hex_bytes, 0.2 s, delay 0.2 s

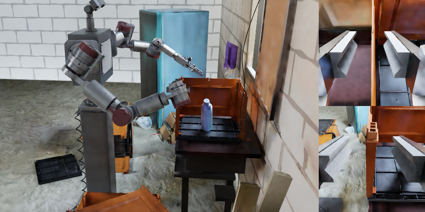R 103 528 1682, 9 37 92, 100 0 -9, 49. L 274 537 2107, 83 56 -8, -9 -1 -100, 33. Camera 851, 0 34 94, 100 0 0

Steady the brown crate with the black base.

80380E7ED7F17F98006548117FB800800800800959
